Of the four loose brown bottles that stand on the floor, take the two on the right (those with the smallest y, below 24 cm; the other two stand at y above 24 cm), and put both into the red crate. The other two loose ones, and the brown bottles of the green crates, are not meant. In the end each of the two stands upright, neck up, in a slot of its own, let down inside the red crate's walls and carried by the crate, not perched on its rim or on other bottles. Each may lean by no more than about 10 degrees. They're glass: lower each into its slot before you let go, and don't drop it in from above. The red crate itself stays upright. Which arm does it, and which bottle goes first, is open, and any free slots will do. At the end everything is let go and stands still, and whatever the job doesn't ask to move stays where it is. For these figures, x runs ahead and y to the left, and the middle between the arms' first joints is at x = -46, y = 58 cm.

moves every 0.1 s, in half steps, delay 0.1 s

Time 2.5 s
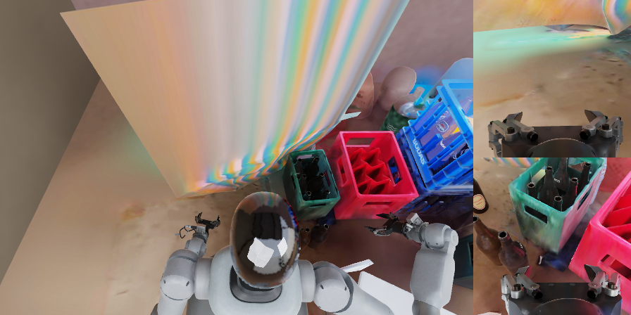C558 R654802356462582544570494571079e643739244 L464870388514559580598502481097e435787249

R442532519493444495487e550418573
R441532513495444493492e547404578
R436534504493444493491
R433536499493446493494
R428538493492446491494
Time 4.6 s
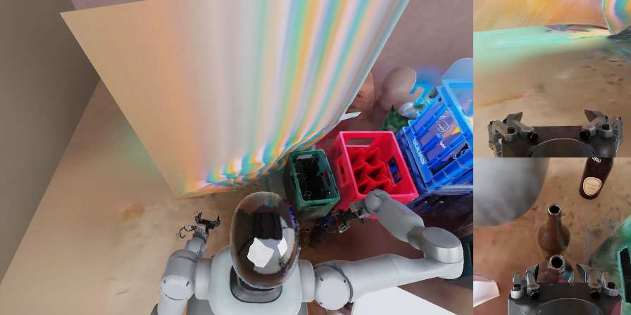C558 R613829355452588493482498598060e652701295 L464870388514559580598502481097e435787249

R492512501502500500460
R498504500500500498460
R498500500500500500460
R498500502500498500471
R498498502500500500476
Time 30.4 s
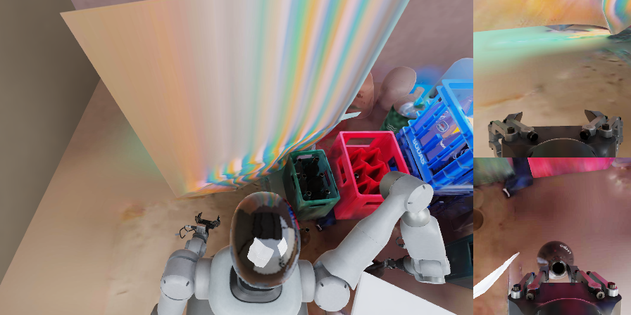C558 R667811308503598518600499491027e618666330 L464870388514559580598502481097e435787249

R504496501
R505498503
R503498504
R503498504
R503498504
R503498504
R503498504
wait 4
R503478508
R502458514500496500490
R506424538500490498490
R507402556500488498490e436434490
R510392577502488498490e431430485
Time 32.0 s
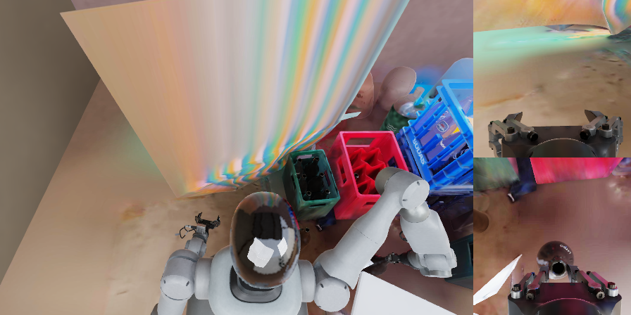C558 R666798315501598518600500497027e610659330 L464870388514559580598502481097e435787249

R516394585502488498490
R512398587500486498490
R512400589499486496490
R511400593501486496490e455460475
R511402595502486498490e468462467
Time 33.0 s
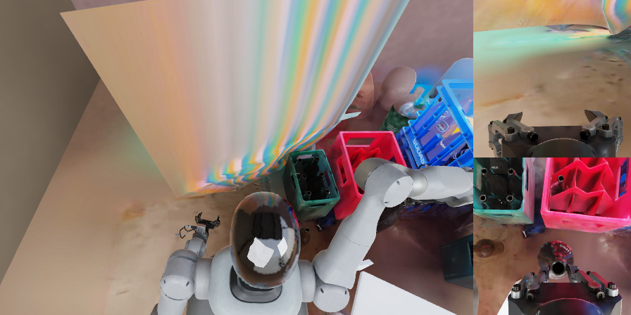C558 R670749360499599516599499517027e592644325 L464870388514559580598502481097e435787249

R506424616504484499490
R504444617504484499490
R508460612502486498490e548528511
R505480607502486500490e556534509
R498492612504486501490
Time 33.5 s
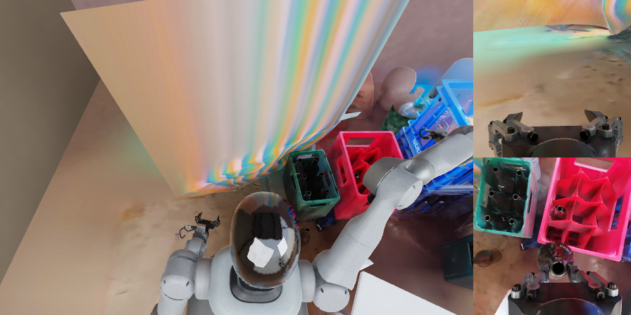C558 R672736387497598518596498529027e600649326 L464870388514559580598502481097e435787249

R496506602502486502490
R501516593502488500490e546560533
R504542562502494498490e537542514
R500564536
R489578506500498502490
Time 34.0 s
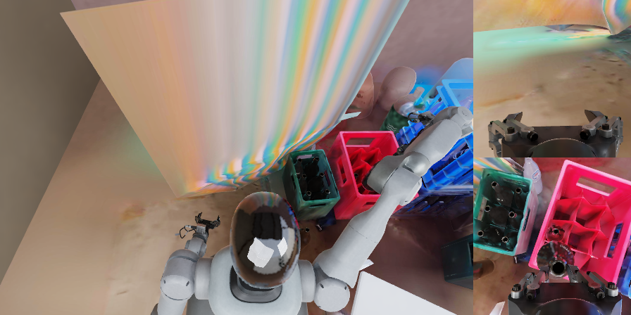C558 R671744406496598518593497536027e609659333 L464870388514559580598502481097e435787249

R484584490
R481588485
R479590485e517502489
R482584491e525508490
R485574496
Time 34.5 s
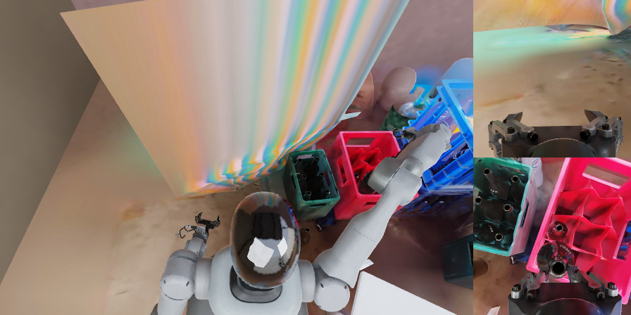C558 R669766403496598517593497537027e610661333 L464870388514559580598502481097e435787249

R490552500
R496532499
R498512502
R498504502
hold
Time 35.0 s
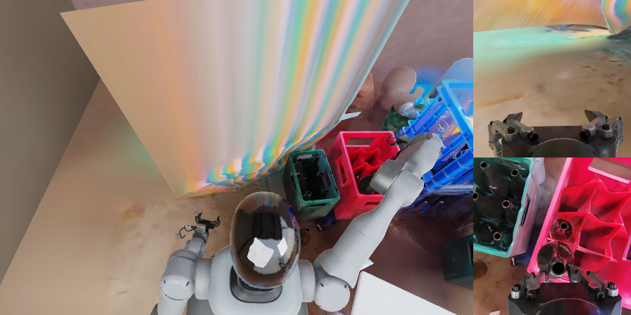C558 R668774403495598517593498537027e612664334 L464870388514559580598502481097e435787249

hold
R498514502
R496528503500498500490
R496544501
R498550500
R498568498
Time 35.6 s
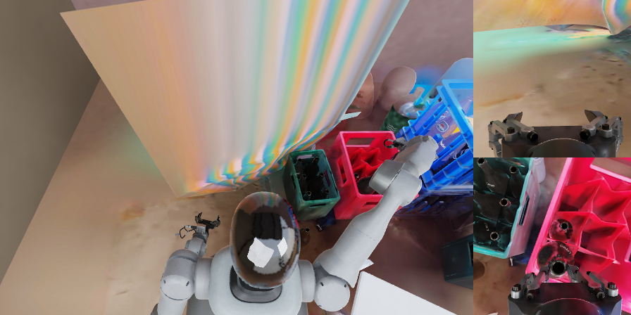C558 R668781403496598517593498538027e614668335 L464870388514559580598502481097e435787249

R498584498
R495602497e534552509
R498610498e537560506
R496610501
R496606503
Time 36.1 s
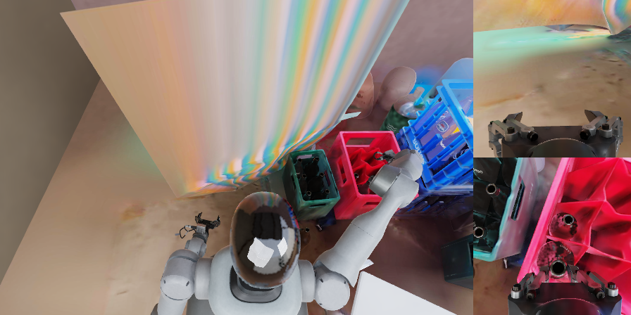C558 R668807403495599517593498538027e619680338 L464870388514559580598502481097e435787249

R499588504
R501574504
R503554504e518544499
R501542504e517534495
R501526504
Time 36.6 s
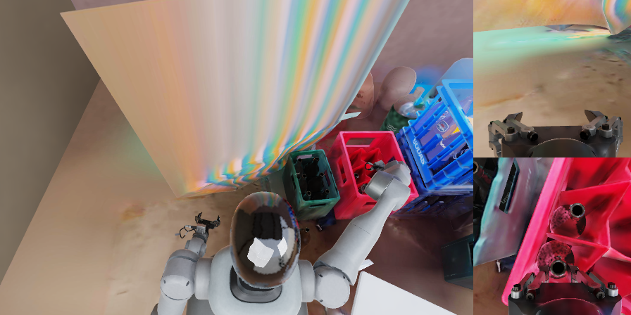C558 R667826403495598517593498538027e622692341 L464870388514559580598502481097e435787249

R501516504
R503508504
R503508504
R502504502
hold
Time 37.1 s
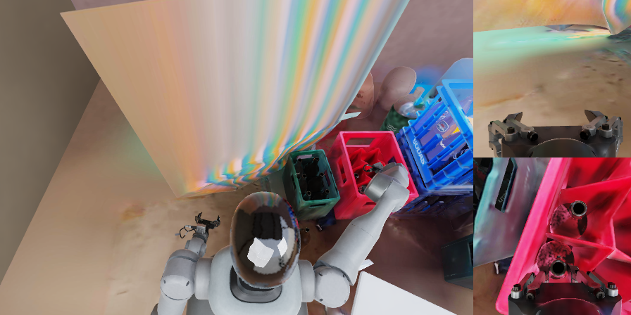C558 R667828403495598517592498538027e623695341 L464870388514559580598502481097e435787249

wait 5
R500502500500500500514
R500502500500500500510
R500502498500500500508
hold
R499502496
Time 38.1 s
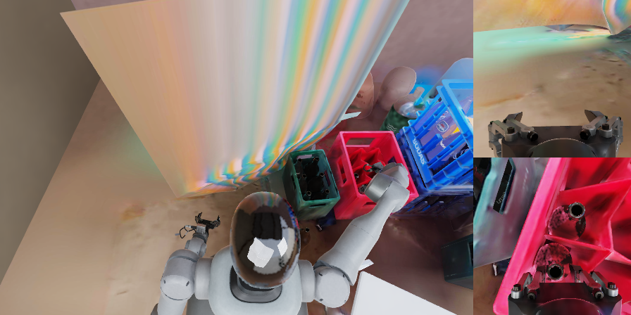C558 R668828404495598518592497538036e623694341 L464870388514559580598502481097e435787249

R499502496
R497502496
R497468494
R499432494
R503402493498500500508
R500394488496500501508
R505390481498500500530e505420455
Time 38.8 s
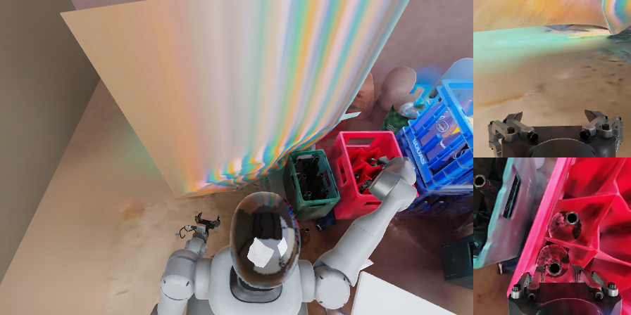C558 R668810404495598518592498538042e623683337 L464870388514559580598502481097e435787249

R508392472498500500526e510424446
R503416471498502502536
R505436471498502500523
R504470477498502500514
R502492488
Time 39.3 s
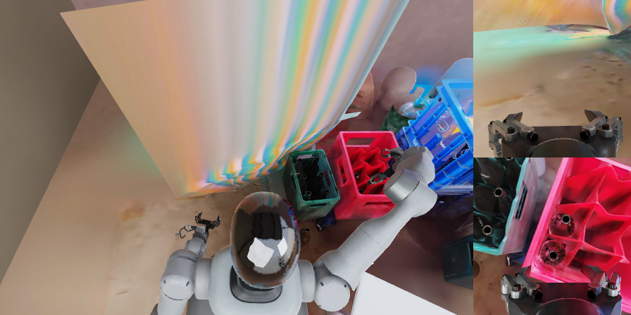C558 R669789400495598519593497538087e623669329 L464870388514559580598502481097e435787249

R498506490
R499504492
R499504492
R499504492
R499504492
R499502492
R501502494
hold
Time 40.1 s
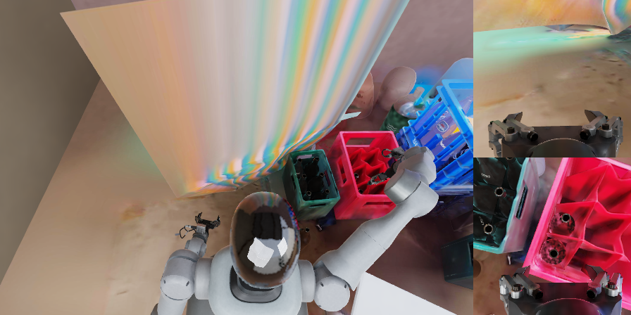C558 R669789399495598518593498537087e623669328 L464870388514559580598502481097e435787249

hold
hold
hold
hold
hold
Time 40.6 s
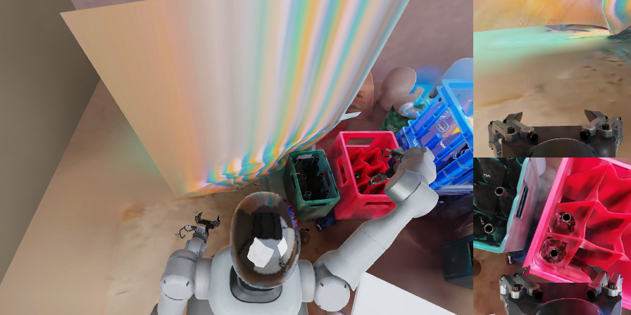C558 R669789399495598518593498538087e623669328 L464870388514559580598502481097e435787249

hold
hold
hold
hold
hold
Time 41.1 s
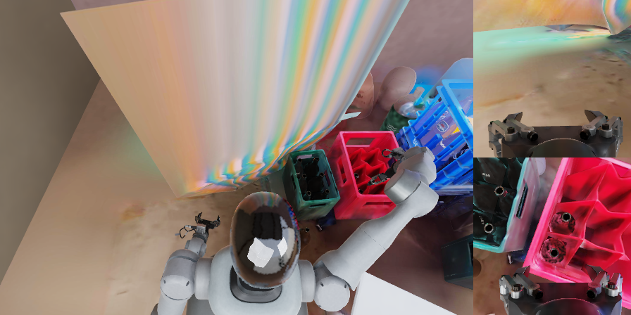C558 R669790399495598517593498538087e623669328 L464870388514559580598502481097e435787249

hold
hold
hold
hold
hold
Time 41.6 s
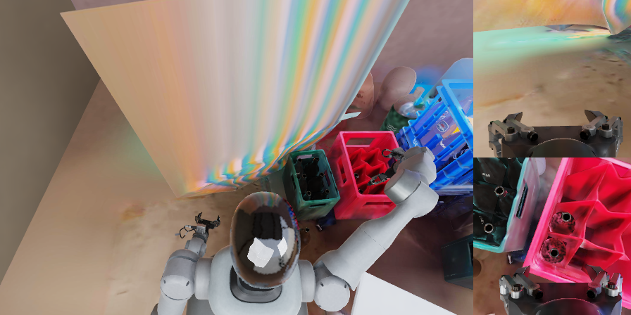C558 R669790399495598517593498538087e623669328 L464870388514559580598502481097e435787249

done
